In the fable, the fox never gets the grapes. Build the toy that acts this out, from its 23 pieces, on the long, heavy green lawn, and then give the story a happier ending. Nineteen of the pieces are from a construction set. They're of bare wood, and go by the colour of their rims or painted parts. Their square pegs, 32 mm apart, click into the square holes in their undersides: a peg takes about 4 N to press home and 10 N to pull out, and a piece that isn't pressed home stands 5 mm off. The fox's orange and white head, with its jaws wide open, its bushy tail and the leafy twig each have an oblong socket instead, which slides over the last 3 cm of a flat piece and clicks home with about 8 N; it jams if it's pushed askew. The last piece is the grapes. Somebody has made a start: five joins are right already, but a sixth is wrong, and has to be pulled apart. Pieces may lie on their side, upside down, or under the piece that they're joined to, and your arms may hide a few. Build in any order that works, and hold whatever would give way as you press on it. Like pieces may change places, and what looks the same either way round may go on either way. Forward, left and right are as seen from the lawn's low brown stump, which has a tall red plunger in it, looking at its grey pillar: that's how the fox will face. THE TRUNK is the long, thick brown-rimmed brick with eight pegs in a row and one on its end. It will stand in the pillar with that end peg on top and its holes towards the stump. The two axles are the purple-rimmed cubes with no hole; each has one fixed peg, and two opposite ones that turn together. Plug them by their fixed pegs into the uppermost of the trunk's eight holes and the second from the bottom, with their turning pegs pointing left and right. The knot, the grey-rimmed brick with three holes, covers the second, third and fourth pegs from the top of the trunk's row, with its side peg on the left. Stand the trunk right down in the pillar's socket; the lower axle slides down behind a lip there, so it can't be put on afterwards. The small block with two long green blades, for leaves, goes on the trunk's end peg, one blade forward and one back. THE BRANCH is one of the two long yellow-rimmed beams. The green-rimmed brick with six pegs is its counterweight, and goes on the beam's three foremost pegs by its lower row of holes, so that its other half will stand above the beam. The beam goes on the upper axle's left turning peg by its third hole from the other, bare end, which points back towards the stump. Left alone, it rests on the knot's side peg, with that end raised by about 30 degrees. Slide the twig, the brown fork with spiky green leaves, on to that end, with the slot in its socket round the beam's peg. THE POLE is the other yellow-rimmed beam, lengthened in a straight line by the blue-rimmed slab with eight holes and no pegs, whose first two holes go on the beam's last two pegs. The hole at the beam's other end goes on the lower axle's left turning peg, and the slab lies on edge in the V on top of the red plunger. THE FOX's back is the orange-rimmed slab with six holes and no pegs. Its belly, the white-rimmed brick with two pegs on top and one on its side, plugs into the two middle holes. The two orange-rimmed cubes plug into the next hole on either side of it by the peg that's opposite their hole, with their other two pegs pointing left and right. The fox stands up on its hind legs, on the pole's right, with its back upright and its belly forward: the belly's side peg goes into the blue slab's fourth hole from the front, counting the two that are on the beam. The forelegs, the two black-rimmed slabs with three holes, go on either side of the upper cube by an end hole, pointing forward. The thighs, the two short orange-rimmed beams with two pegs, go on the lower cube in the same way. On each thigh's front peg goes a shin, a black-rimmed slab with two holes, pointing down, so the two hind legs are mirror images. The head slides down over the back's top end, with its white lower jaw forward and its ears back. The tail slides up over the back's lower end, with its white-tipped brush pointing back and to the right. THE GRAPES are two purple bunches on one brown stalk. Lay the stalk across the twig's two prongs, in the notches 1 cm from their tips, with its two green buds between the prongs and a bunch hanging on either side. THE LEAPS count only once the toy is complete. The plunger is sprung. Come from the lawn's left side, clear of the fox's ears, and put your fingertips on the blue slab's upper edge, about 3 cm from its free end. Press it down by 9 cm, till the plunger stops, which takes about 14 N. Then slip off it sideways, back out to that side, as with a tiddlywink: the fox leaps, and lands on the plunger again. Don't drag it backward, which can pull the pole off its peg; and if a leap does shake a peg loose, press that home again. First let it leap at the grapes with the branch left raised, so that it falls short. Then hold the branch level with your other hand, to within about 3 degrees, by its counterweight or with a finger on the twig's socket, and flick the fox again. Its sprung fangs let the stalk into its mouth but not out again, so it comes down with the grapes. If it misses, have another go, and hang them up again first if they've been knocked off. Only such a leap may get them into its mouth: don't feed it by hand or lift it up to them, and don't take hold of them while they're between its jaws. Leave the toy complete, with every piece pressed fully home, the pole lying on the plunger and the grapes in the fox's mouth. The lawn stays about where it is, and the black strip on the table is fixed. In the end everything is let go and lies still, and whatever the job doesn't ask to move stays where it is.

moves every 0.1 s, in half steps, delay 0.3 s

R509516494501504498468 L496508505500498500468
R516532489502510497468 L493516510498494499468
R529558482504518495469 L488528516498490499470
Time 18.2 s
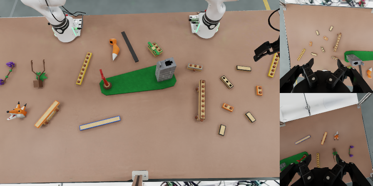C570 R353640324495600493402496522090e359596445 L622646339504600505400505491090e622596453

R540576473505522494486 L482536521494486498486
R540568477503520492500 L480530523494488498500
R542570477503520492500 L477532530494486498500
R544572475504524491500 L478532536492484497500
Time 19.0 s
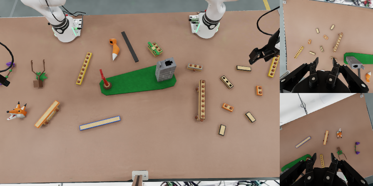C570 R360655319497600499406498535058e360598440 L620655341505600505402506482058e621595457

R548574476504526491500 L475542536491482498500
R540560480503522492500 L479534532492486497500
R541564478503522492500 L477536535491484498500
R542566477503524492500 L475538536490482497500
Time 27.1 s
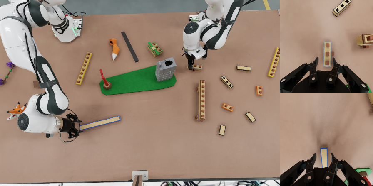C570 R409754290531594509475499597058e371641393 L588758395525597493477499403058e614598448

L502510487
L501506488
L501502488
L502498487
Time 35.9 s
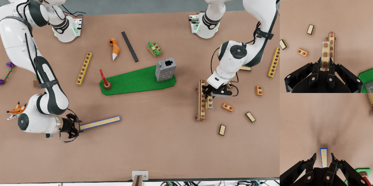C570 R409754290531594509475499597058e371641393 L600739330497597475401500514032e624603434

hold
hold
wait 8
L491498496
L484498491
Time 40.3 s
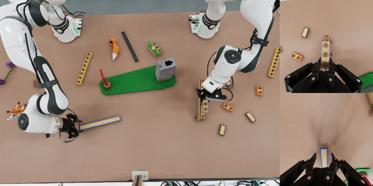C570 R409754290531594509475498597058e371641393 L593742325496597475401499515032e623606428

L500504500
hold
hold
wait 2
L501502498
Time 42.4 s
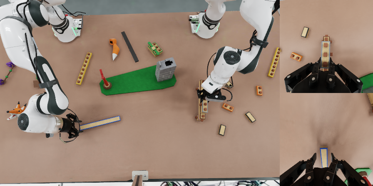C570 R409754290531594509475498597058e371641393 L593743325496597475401500515032e623607427

L497504500
L499504502
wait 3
L499506502
L499510502
L499514504
L498520506503500500490
L500524510
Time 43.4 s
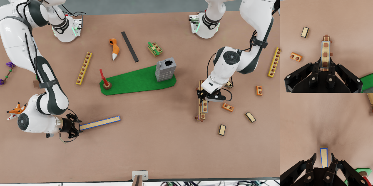C570 R409754290531594509475498597058e371641393 L593744324496597474401500515032e623607427

L500530513506500499490
L501534516507500500490
L501538518509500502490
L502544521510500500490
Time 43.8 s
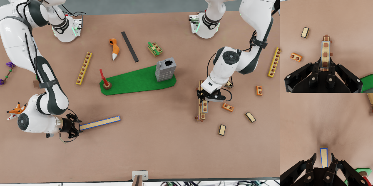C570 R409754290531594509475498597058e371641393 L593744324496597474401500515032e622607427

L502548524512500501490
L502554527513500500490
L503558530514500501490
L503558530514500501490
L503556530513500500490
L503554530513500500490
L502548527513500500490
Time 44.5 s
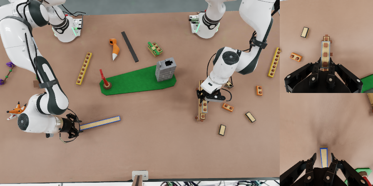C570 R409754290531594509475499597058e371641393 L593744324497597474401500515032e622607427

L501548528513500500490
L501548528513500500490
L499526514507500500490
L499504502500500500490
L499504502
L499504502
L499504502
L499504502
L499504502
L499504502
L499504502
L499504502
L499504502
L499504502
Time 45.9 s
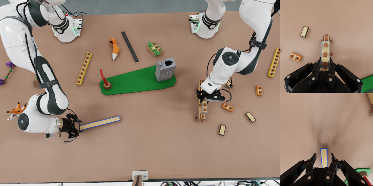C570 R409754290531594509475499597058e371641393 L593745324497597474401500515032e622607426

L499504502
L499504502
L499504502
L499504502502500501515
L499504502502500501515
L499504502502500501515
L499502502502500501508
hold
L501494498
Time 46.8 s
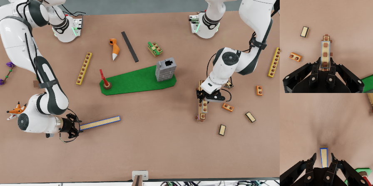C570 R409754290531594509475499597058e371641393 L593745325497597475401500515043e622608426

L501494498
L501494498
L501494498
L501494498
L501494498
L501494498
L501494498
L500494500
L502496501
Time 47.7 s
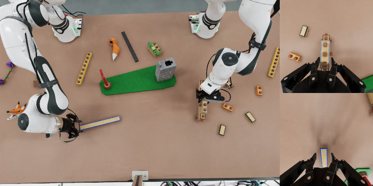C570 R409754290531594509475499597058e371641393 L593746325496597475401500515047e622608426

L500496503
L499498504
L499498504
L499498504
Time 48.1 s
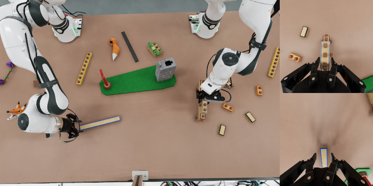C570 R409754290531594509475499597058e371641393 L593746324496597475401500515047e622608426

L499498504
L499498504
L499498504
L499498504
L501498506
L501498506
L502498504
L502500504
L503480510
L504460515
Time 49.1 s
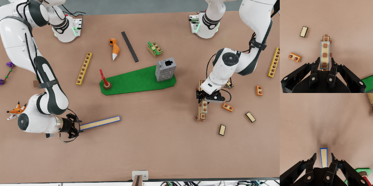C570 R409754290531594509475499597058e371641393 L593746324496597475401500514047e623608426

L506434522500508497500
L510414530499514494500
L512428534498528489500
L514448535496538485500
L512474531498546483500
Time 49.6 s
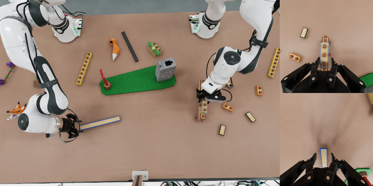C570 R409754290531594509475499597058e371641393 L592741324494597475401498516047e623606428

L510490527498550483500
L508498523499552484500
L508498519496552485500
L507496518496552485500
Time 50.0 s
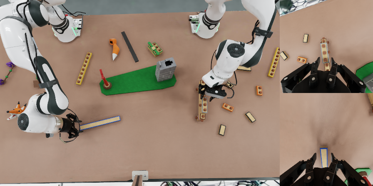C570 R409754290531594509475499597058e371641393 L593733326496596474406505534047e622602435

L506494515495552484500
L506492515495554484500
L506492515493554482500
L508490513493554482500
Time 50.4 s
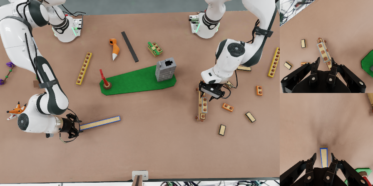C570 R409754290531594509475499597058e371641393 L593733327495597474419512558047e623602436

L508490513492554484500
L509490512490554483500
L509492512490554483500
L508492513492554481500
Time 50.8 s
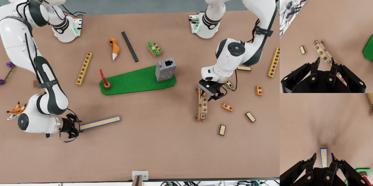C570 R409754290531594509475499597058e371641393 L592733328495597474439517577047e623602436

L508492513492554481500
L509492512492554481500
L510492510490554480500
L510492510490554480500
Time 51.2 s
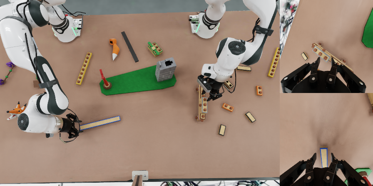C570 R409754290531594509475499597058e371641393 L592733329495596474463523590047e624601437

L510492510490554480500
L510492510490554480511
L510490510490556480511
L512490511488556479510
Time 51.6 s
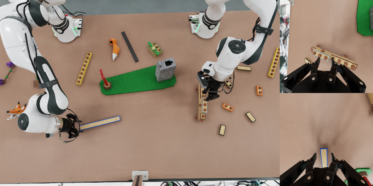C570 R409754290531594509475499597058e371641393 L592732329495596473490527596047e624601438

L512492511490556477500
L512492511490554477500
L510492510490554477500
L510490510490554480500
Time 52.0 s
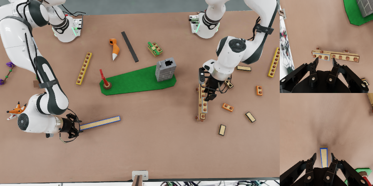C570 R409754290531594509475499597058e371641393 L593732330495596472519529594058e624601438

L510492510490554480500
L510492510490554477500
L509492512490554477500
L509490512490554477500
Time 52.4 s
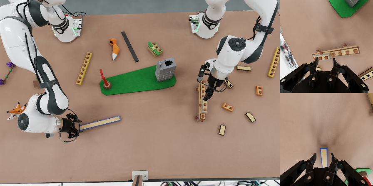C570 R409754290531594509475499597058e371641393 L593731330495595470546528584058e625601439

L509490512490554477500
L512490511490554477500
L512490511490554477500
L510492510490554477500
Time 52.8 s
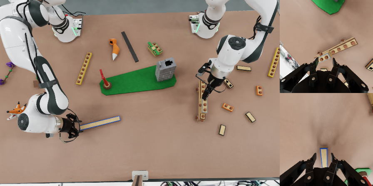C570 R409754290531594509475499597058e371641393 L593731331495595469569525568058e625600440

L510492510490554477500
L510492510490554477500
L510492510490554477500
L510492510490554477500
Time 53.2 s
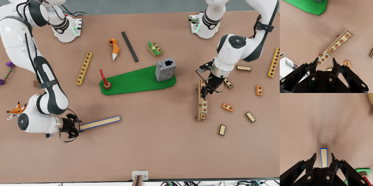C570 R409754290531594509475499597058e371641393 L593730331495595468586520546058e625600441

L510492510490554477500
L510492510490554477500
L510492510488554476500
L508500506490542480500
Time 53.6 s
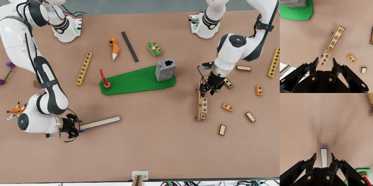C570 R409754290531594509475499597058e371641393 L594730331495594467597513521058e625600441

L508508503491530486500
L507514500493520490500
L505518496493516492500
L504524495494514495500
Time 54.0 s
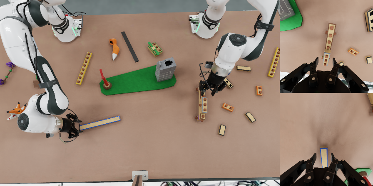C570 R409754290531594509475499597058e371641393 L594730332495594465600504497058e625600442

L495526494494512498500
L489528494496510499500e528516469
L486522495497506500500e525514474
L489514492
